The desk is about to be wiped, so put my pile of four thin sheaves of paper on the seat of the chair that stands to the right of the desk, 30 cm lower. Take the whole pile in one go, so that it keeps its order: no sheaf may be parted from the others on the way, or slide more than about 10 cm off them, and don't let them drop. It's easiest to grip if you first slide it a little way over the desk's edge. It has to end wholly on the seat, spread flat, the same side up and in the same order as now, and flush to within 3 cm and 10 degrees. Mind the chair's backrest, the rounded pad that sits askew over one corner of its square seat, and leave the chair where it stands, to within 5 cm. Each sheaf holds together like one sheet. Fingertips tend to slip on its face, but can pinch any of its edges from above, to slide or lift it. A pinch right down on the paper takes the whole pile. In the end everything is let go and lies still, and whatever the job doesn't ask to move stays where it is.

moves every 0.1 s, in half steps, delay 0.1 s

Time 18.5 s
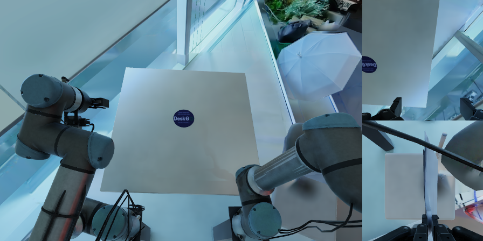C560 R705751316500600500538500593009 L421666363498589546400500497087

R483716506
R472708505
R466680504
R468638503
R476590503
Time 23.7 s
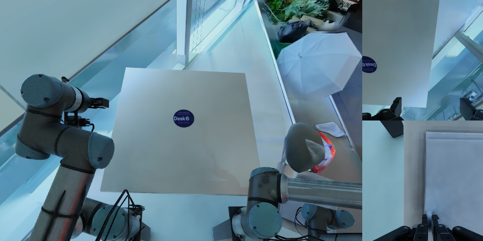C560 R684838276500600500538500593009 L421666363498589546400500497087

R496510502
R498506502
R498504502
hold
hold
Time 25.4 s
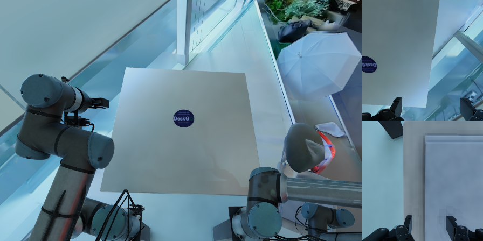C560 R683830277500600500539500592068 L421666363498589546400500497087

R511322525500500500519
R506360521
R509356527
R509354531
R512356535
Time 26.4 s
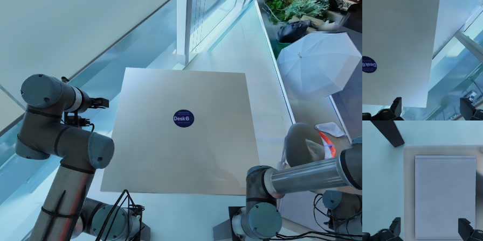C560 R686792285500600500539500592087 L421666363498589546400500497087

R502490502
R502496500
hold
hold
hold
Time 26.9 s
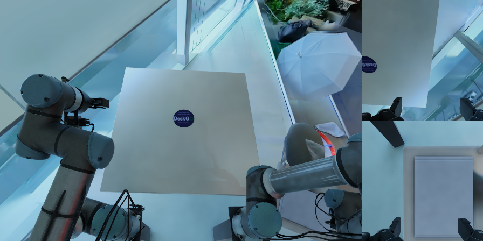C560 R687790285500600500539500592087 L421666363498589546400500497087

hold
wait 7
R497508508
R495534525
R487574550
R474618577
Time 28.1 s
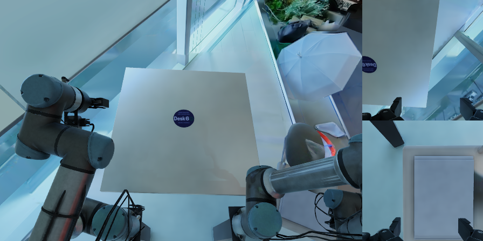C560 R686792287500600500539500592087 L421666363498589546400500497087

R455658603
R429690622
R399706631
R413662604
R394658600
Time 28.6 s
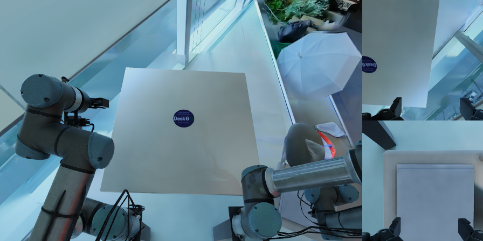C560 R678818303500600500539500592087 L421666363498589546400500497087

R379650591
R368644585
R371628572
R393598554
R425564534
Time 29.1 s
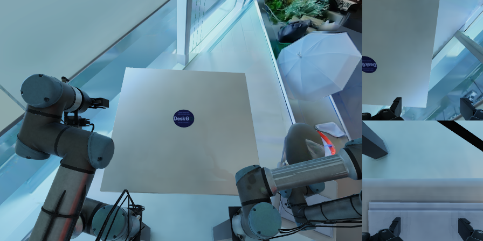C560 R660839315500600500539500592087 L421666363498589546400500497087

R454538519
R475520509
R488510505
R494504503
hold
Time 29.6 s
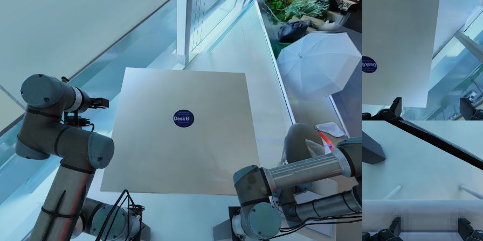C560 R655843318500600500539500592087 L421666363498589546400500497087

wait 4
R502502500
R502504500
R502506500500498502500
R504508500
R502506500
R502506500
R502506500
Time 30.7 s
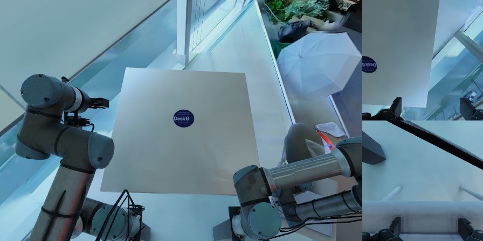C560 R655844318500600500538500592087 L421666363498589546400500497087

R502508500
R502508498
R502508498
R502508500
R502508500
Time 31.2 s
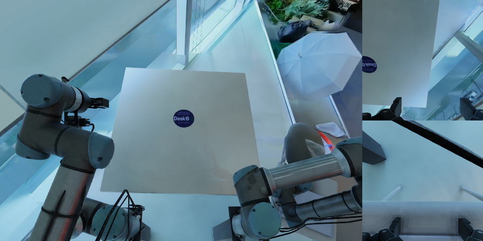C560 R655845318499600500538500593087 L421666363498589546400500497087

R502508500
R502508500
R502506500
R502506500
R502506500
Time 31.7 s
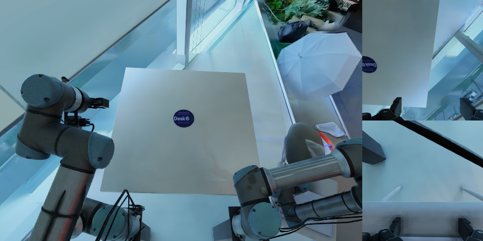C560 R655846318499600500538501593087 L421666363498589546400500497087

R502508500
R502508500
R500500500
hold
hold
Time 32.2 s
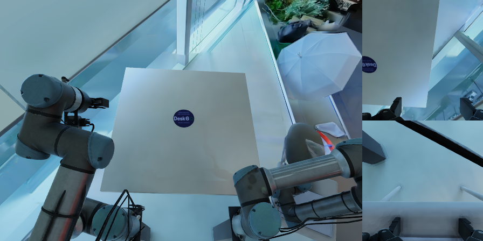C560 R655847318499600500538500593087 L421666363498589546400500497087

R500496500
R500494500
R500492500
R502492500
R502494500
R502496500
R504498500
R506500497
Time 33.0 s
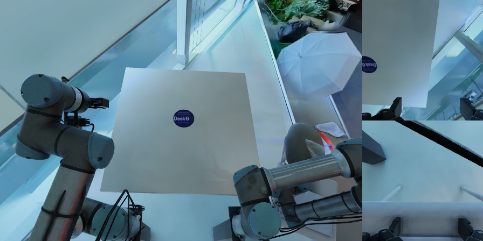C560 R655846318499600500538500593087 L421666363498589546400500497087

R508502497
R510504497
R512506497
R512506497
R510506497
R510508497
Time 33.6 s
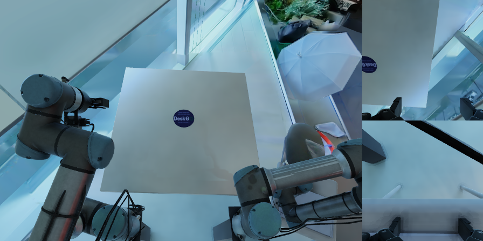C560 R656846317499600500538500593087 L421666363498589546400500497087

R508508497
R506508497
R504508498
R504508498
R506508497
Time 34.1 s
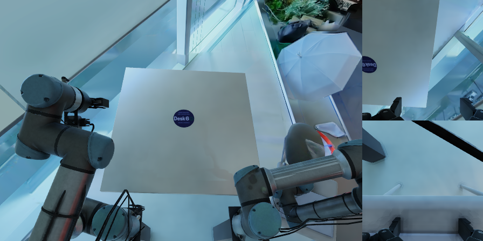C560 R657847317499600500538500593087 L421666363498589546400500497087

R508506497
R508504497
R510502495
R512502495
R513502495
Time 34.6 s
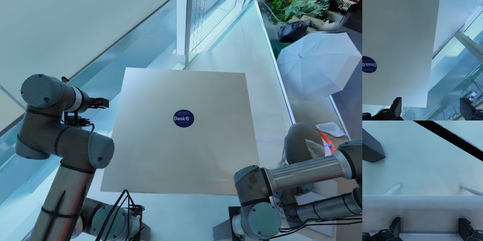C560 R657847317499600500538500593087 L421666363498589546400500497087

R513500495
R513502495
R512502497
R508504497
R506504499
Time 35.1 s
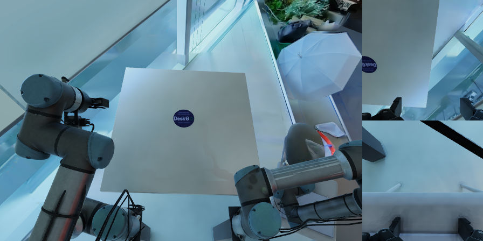C560 R659847316499600500538500593087 L421666363498589546400500497087

R500500500
hold
R500498500
R498496500
R498494500
